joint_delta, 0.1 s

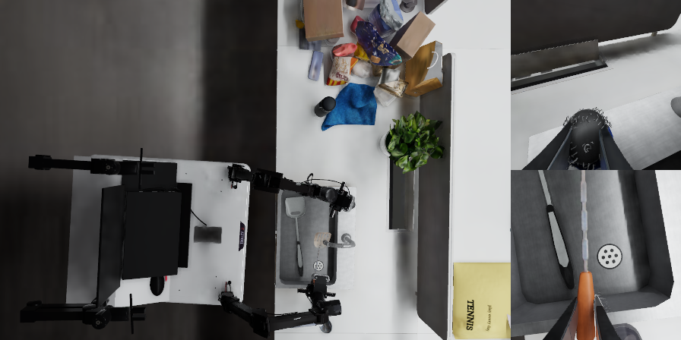R joints 10 116 106 -74 -25 -74, 397 -171 124, -2 42 -91, 99 -10 -7, 17. L joints -9 108 64 25 7 5, 539 194 127, 88 -28 -38, -30 -95 -1, 26. Camera 67 349 2000, 2 -1 -100, 100 6 1

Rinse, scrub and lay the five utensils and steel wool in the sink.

R500500500500500500483 L500499514424497501474
